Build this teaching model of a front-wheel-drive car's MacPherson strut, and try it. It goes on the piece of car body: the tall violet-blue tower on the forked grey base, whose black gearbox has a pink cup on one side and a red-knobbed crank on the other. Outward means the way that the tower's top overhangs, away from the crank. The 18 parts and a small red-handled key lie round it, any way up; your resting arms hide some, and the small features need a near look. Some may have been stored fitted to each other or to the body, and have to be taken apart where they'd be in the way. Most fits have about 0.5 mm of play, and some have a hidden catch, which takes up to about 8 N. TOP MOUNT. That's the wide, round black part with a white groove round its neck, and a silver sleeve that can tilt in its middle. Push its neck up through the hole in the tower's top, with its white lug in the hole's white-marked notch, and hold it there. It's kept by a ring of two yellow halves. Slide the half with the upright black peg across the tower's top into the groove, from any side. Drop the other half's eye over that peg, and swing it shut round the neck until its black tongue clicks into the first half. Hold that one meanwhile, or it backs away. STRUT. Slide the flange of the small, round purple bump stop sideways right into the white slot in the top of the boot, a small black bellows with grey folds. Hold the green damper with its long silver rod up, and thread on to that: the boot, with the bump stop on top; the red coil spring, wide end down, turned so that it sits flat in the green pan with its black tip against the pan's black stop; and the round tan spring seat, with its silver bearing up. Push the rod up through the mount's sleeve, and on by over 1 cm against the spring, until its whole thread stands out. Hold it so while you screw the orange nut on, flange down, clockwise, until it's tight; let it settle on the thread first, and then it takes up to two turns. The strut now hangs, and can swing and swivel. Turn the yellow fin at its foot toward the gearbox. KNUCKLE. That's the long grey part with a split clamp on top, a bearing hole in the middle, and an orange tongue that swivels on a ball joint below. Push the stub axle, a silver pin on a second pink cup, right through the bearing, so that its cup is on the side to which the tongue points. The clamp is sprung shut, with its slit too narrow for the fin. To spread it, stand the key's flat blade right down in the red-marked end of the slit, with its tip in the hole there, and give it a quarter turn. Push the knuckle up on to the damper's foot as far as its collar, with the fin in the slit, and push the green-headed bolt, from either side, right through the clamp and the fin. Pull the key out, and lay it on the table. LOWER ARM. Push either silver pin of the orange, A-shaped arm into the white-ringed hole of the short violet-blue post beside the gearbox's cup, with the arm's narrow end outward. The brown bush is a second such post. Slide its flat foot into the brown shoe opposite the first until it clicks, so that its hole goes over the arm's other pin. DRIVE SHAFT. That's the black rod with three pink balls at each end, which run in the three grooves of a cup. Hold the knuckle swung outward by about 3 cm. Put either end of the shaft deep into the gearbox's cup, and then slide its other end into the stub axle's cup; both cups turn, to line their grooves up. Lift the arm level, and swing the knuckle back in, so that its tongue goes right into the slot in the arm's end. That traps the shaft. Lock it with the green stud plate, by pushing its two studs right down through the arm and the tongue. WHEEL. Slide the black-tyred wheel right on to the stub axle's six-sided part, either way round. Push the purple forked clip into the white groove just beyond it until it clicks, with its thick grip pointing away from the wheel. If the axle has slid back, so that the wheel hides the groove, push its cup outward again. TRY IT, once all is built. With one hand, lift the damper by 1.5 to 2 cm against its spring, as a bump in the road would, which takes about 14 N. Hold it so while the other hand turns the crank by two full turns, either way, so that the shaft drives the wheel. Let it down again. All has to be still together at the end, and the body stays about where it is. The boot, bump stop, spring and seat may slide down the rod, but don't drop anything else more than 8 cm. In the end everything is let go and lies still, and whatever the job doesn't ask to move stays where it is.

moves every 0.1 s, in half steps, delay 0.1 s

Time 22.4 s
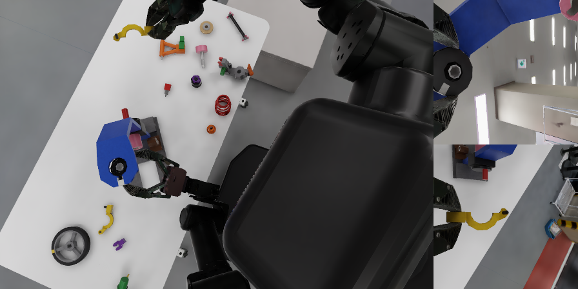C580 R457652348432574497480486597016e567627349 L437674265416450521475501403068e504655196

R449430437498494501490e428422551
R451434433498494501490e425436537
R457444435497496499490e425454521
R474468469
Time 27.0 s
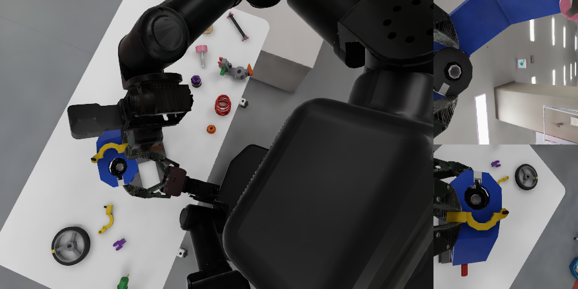C580 R446658276451586486473500596016e521608349 L437674265416450521475501403068e504655196

L500490496
L499492494
L499496494
L500502496
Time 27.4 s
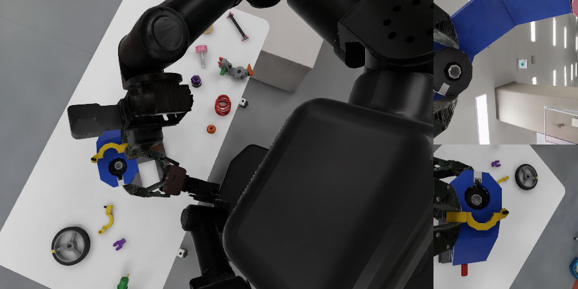C580 R446658276451586486473500596016e521608349 L437671266416450521475501403068e505656193

L498504497
L498504497
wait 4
L499500498
L498498497501500497490
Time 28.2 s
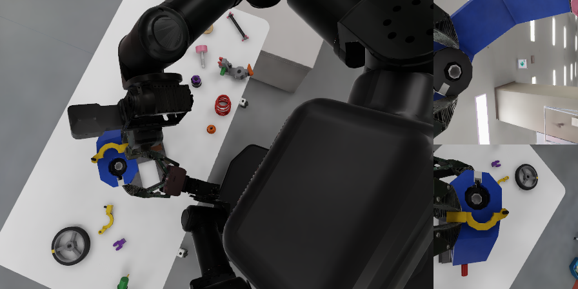C580 R446658276451586486473500596016e521608349 L437672265416450521475501403068e506656192

L501494497
L503492496
L501490497
L500488500e491500480
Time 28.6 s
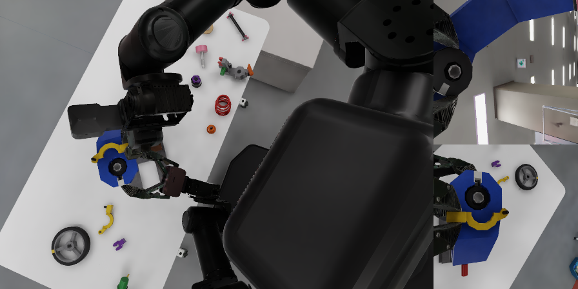C580 R446658276451586486473500596016e521608349 L437670265415451521475502403068e506656190

L500488500e487498484
L500484500
L500492500
hold
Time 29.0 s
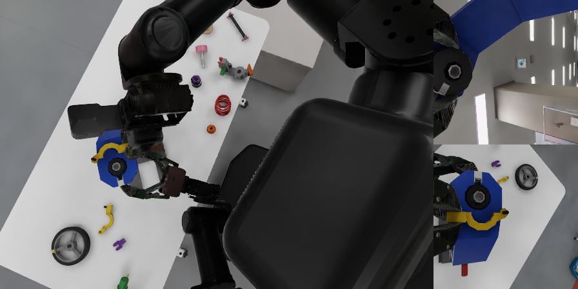C580 R446658276451586486473500596016e521608349 L437668265415451521475502403068e505656187

hold
hold
L498500501500498500507
L498498501
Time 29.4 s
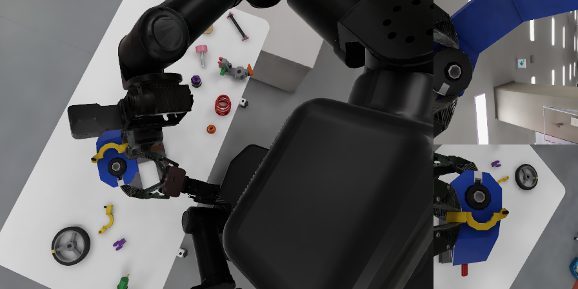C580 R446658276451586486473500596016e521608349 L437668265415451521475502403068e505656187

L498494501
L498490501
L498488501
L500490500e489498483
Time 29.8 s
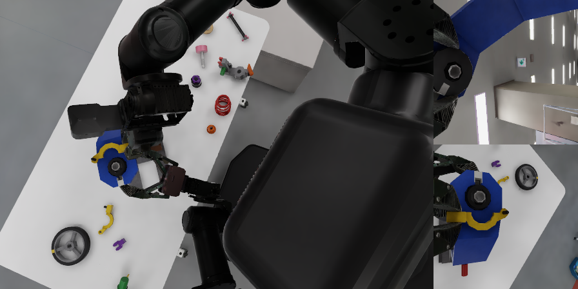C580 R446658276451586486473500596016e521608349 L437667265415451520476502403068e505656186

L500490500e485498485
L499490503
L500494500
hold
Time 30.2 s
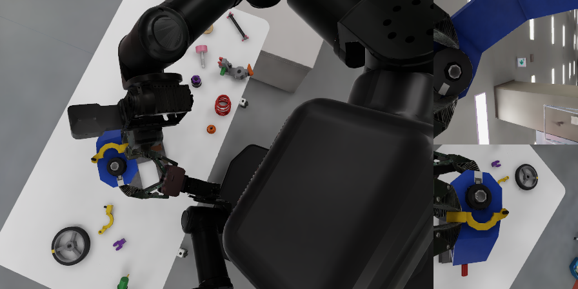C580 R446658276451586486473500596016e521608349 L437666265415451520476502403068e504656185

hold
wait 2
R502504499502500499490
R503508501503500496490
R503512498
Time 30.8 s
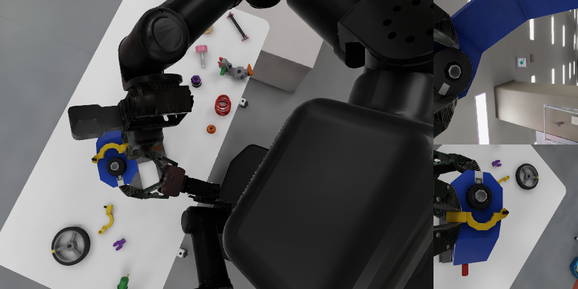C580 R446659276452587487473500596016e521608349 L437666265415451520476502403068e504656184

R501512502503500498490
R501510502e495484503
R500508500e496482505
R498506505
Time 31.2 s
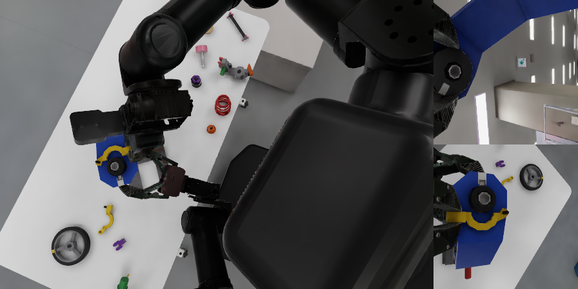C580 R447661275453587487473500596016e520608349 L437666265415451520476502403068e504656184

R500506504
R500506504
R500506504
R500506504
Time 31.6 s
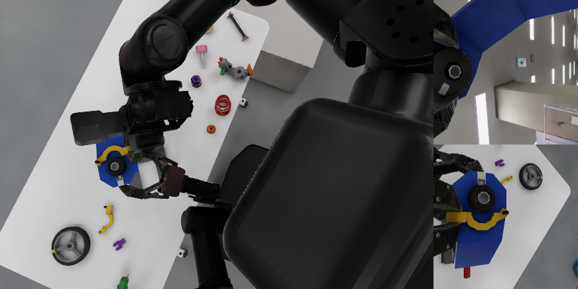C580 R446661275453587487473499596016e520607349 L437666265415451520476502403068e504656184

R502506503
R502506503
R502506503
R502504503
R502504503
R502504503
R502504503
R502504503
R502504503
R502504503
R502504503
R504504503
R505504502
R506504494
R508504489
R509504483
R511504478e489488497
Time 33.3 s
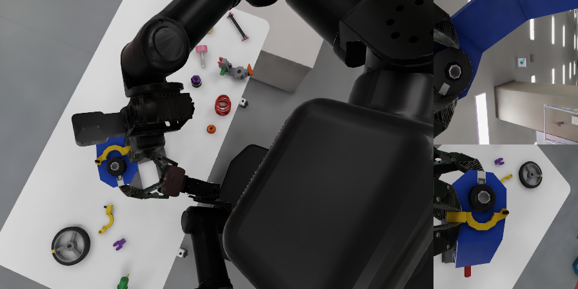C580 R447661275452587489474498597016e520607349 L437666265415451520476502403068e504656184

R510504481e488484500
R511504483
R511504483
R512504480
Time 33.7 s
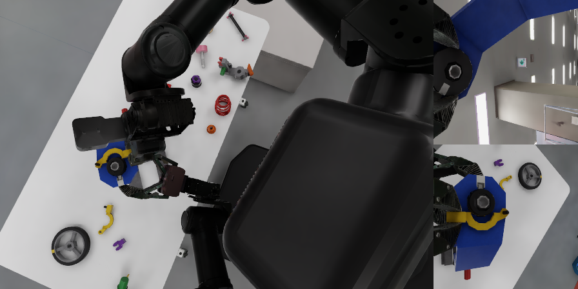C580 R447661273452587489474498597016e519605349 L437666265415451520476502403068e504656184

R512504480
R511504483e490486499
R510504485e491482500
R509504488
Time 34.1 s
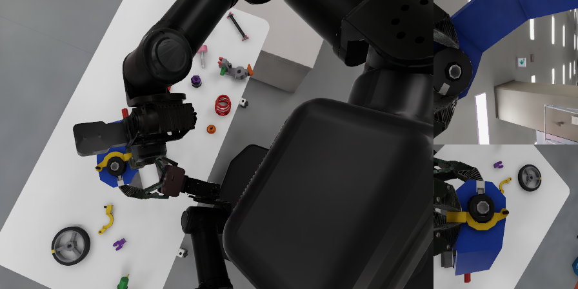C580 R447661271452587489475498597016e518604348 L437666264415451520476502403068e504656184

R510504490
R510504490
R510504490
R509504491
R509504491
R509504491
R509504491
R509504491
R509504491
R509504491
R509504491
R509504491
R507504492 L500500500496500500500
R506504494502500499490 L500500500493500499500
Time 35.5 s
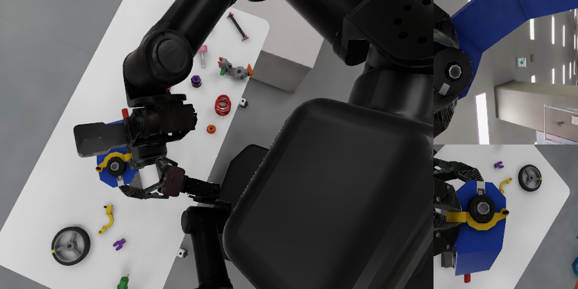C580 R448661271452587489474498597016e517603348 L437665265415451520476501403068e504656184

R503504494 L500502500498500497500
R503504494 L500504500502500495500
R506504494e497484504 L500504500503500496500
R508504493e498482505 L501502502504500500500
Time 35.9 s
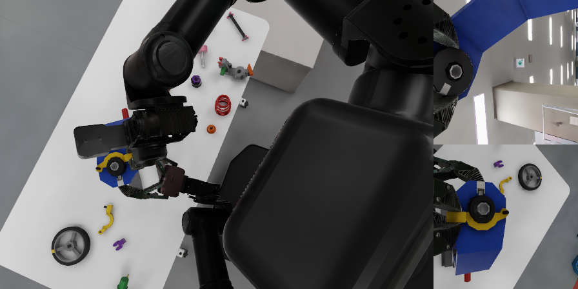C580 R447661271451587490475497597016e517603348 L436665265414453521476501403068e504656183

R506504494 L501502502504500503500
R506504494 L501502502502500503500
R505504493 L501500502498500505500
R505504493
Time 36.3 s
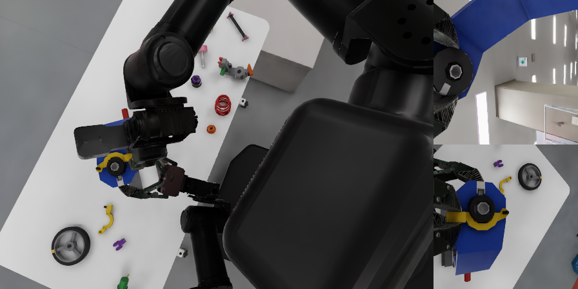C580 R448661271451587490475497597016e516601349 L436665265415451520476503403068e504656185

R507504492 L500502500494500501500
R508504493e499486503 L500502500493500499500
R507504492e497484504 L500502500496500497500
R507504492 L501504502502500495500
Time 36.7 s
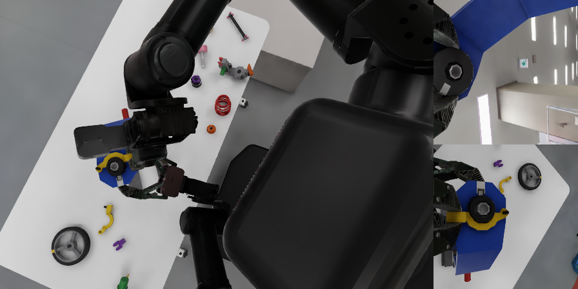C580 R447661271451587490475497597016e516600349 L436665265416450521476500403068e503656184

R507504492
R507504492
R507504492
R507504492
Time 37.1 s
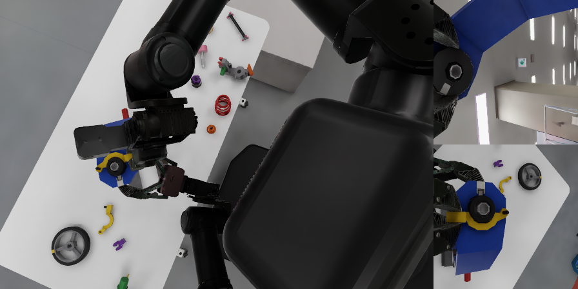C580 R447661271451587491475497597016e516599349 L436665265415451520476502403068e504656184

R507504492
R507504492
R507504492
R507504492
R507504492
R507504492
R507504492
R507504492
R507504492
R505504493 L502500499496500500500
R506504494502500499490 L502500499493500499500
R505504493 L502500499499502498500
R503504494 L502500499503502496500
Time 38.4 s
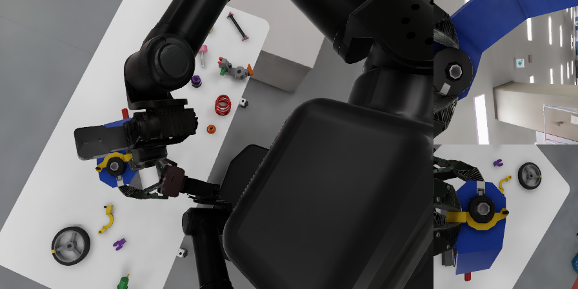C580 R447661271451587491476496597016e516599349 L436665265415453521476500403068e504656182

R505504493 L502500499504500500500
R508504493e497486502 L503500501505500502500
R505504493e497484502 L501500502505500504500
R505504493 L501498502503500505500
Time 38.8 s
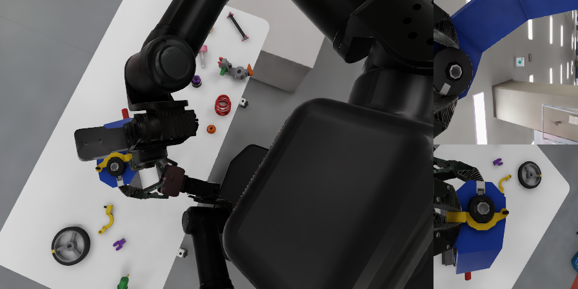C580 R447661271451587492476495597016e515598349 L436665265414452520476503403068e504656184

R505504493 L500498500500500504500
R504504491 L500498500497502504500
R507504492 L500500500495502503500
R507504492 L502500499494500501500
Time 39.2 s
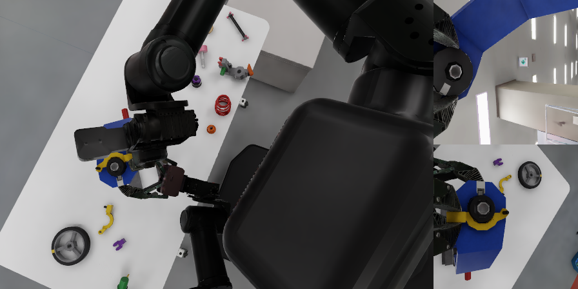C580 R447661271451587492476495597016e515597349 L436665265416450520476502403068e504656185

R507504492
R506504490e496488500 L502500499503500496500
R506504490e496488500
R507504492
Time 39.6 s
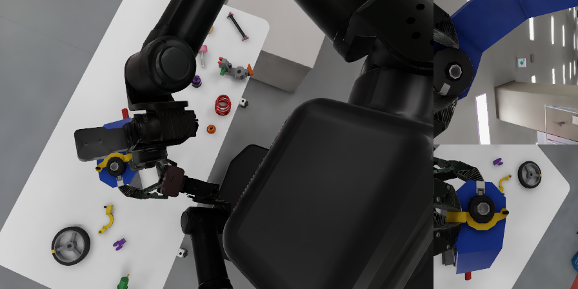C580 R447661271451587492476495597016e515596349 L436665265415451520476501403068e504656184

R507504492
R506504490
R506504490
R507504492
R507504492
R506504490
R506504490
R507504492
R507504492
R506504490
R507504492
R505504493 L501500502497500499500
R506504494502500499490 L501500502495500498500
R505504493 L503500501499502498500
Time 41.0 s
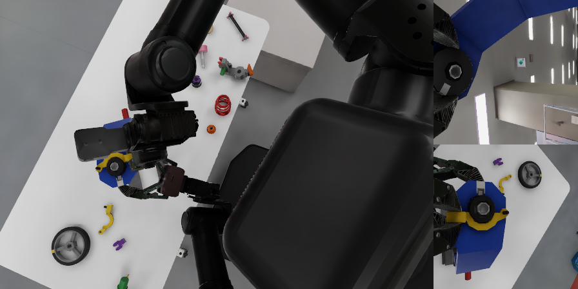C580 R447661271451587493476495597016e515595349 L436665264415452521477500403068e504656183

R505504493 L503500501503502496500
R505504493 L501500502503500498500
R508504493 L501498502505500502500
R505504493e497486502
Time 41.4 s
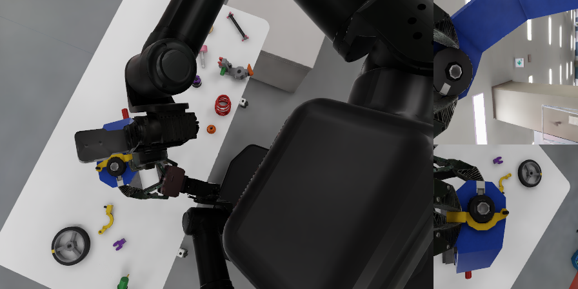C580 R447661271451587494477494597016e514595349 L436665264414453520476502403068e505656183

R505504493e496484500 L501498502503500505500
R505504493 L501498502501500506500
R504504491 L498498501497500504500
R507504492 L498498501494500501500
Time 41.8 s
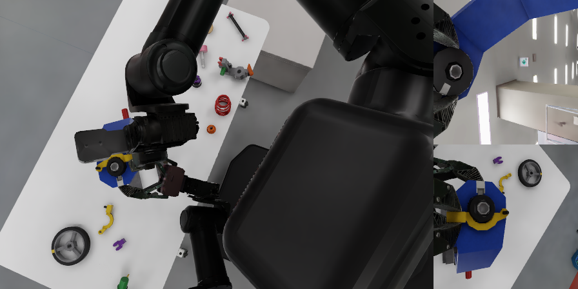C580 R448661271451587494477494597016e514594349 L436665264416450520476503403068e503656185

R507504492 L500498500493500499500
R507504492 L500500500499500498500
R506504490 L500500500503500496500
R504504491
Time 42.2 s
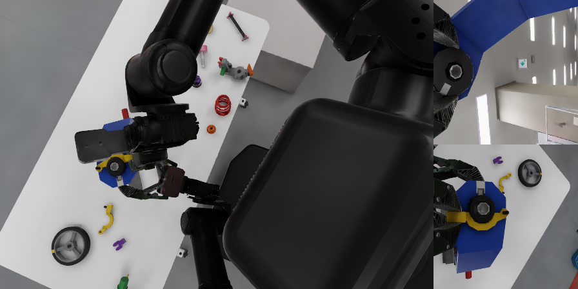C580 R448661270451587494477494597016e514593349 L436665264415451521476501403068e504656183

R506504490e497490499
R506504490e497490499
R507504492
R506504490
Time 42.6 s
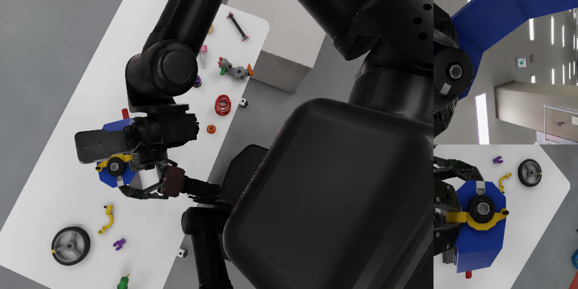C580 R448661270451587494477494597016e513592349 L436665264415451520476501403068e504656183

R504504491
R507504492
R506504490
R504504491
R506504490
R506504490
R506504490
R507504492
R505504493 L500500500497500499500
R503504494502500499490 L500498500496500500500
R503504494 L500500500499500498500
R503504494 L500500500503500496500
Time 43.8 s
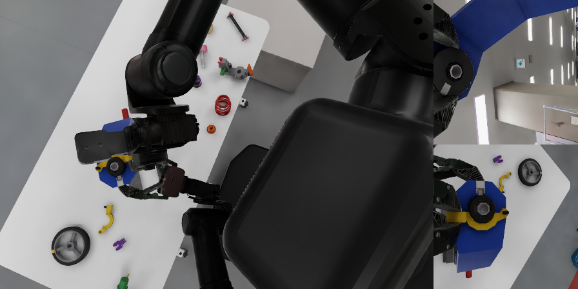C580 R448661270450587495478493597016e513592348 L436665264415452521476500403068e504656182

R505504493 L501500502503500498500
R508504493 L501500502504500500500
R505504493e497486499 L501498502504500503500
R505504493e496484500 L500498500503500505500
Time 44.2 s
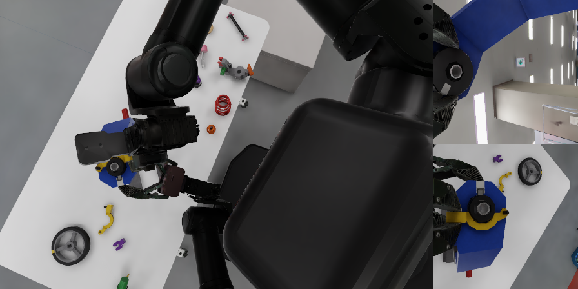C580 R448661270450587495478493597016e513592348 L436665264415452520476502403068e504656184

R505504493
R504504491 L498498501497500504500
R507504492 L500498500494500501500
R507504492 L500498500493500499500
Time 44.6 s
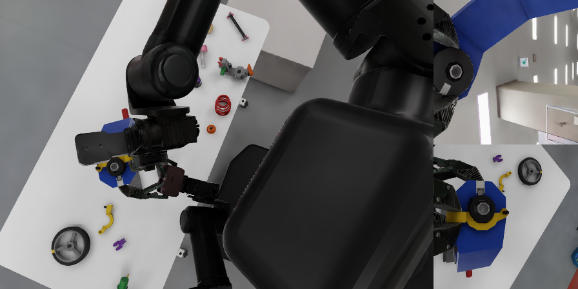C580 R448661270450587495478492597016e513590348 L436665264416450520476501403068e503656185

R507504492 L500500500499500498500
R506504490 L500500500503500496500
R506504490
R506504490e497490499
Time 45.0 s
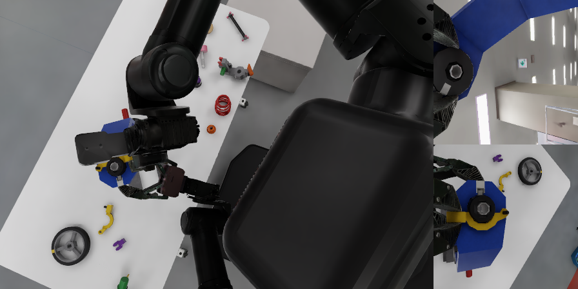C580 R448661270450587496478492597016e512590348 L436665264415451521476501403068e504656184

R506504490e497490499
R506504490
R506504490
R506504490
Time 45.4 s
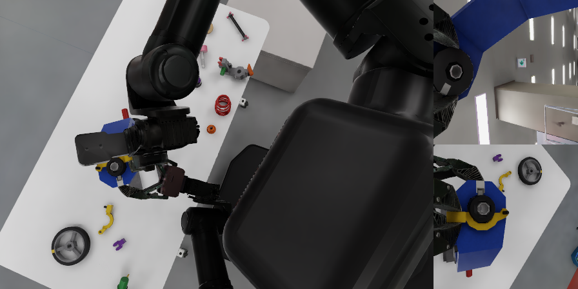C580 R448661270450587496478492597016e512589348 L436665264415451520476501403068e504656183

R506504490
R506504490
R506504490
R506504490
R506504490
R506504490
R506504490
R505504493496496497490
R504504495495496498490
R503502498495494498490
R503502501495494498490
R502504503496496497490
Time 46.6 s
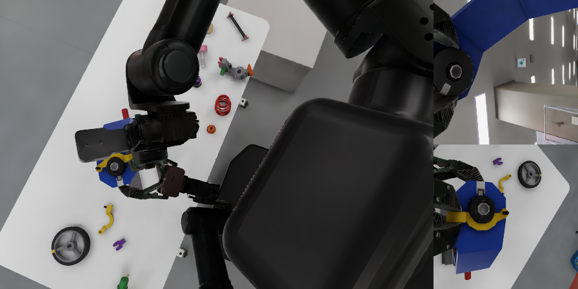C580 R447661270451587492476495597016e514589349 L436665264415451520476501403068e504656183

R500504504496496497490
R500504504496498497490
R501504506496500497490
R501504506497500495490 L500498500
